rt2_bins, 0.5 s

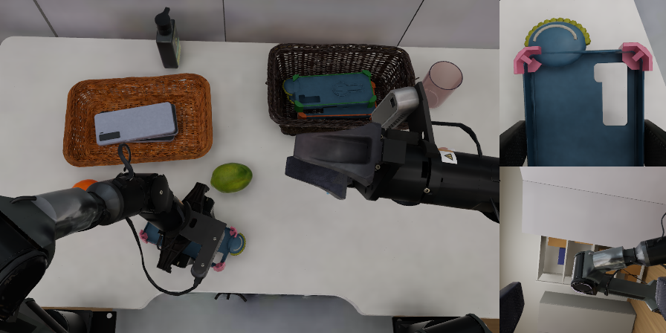R 175 -53 474, 12 99 2, 18 0 -98, 99. L 173 89 55, -11 -30 -95, -93 36 -1, 80. Camera 3 1 907, 35 0 -94, 2 -100 1

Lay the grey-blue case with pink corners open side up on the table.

0 128 128 128 128 128 128 0 128 129 112 129 127 126 155
